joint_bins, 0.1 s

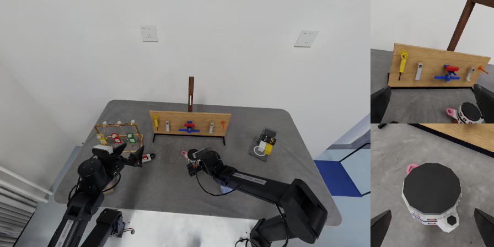R joints 45 85 43 4 11 8, 313 -41 102, 65 39 -65, 52 -85 1, 90. L joints -7 25 38 -21 12 -17, 240 230 306, 93 -33 -17, -27 -91 31, 90. Camera -101 2 845, 67 4 -75, 7 -100 1

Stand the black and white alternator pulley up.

127 135 130 133 127 128 255 128 128 128 128 128 128 255
